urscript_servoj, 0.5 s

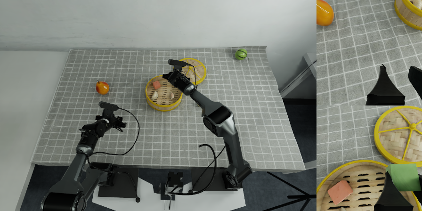R joints 35 130 -115 -32 54 60, 506 -42 120, 61 -7 -79, -15 -99 -3, 31. L joints -2 54 -29 -15 31 23, 245 258 133, 59 -16 -79, -26 -97 0, 38. Camera -114 32 942, 47 2 -88, 3 -100 -1
servoj([0.6101, 2.2624, -1.9998, -0.5554, 0.9444, 1.0398]) # right
rq_move(176) # right
servoj([-0.0313, 0.9409, -0.4988, -0.2698, 0.5481, 0.4005]) # left
rq_move(157) # left

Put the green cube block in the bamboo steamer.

servoj([0.7148, 2.5317, -2.3547, -0.6340, 1.2142, 1.3026]) # right
rq_move(255) # right
rq_move(156) # left
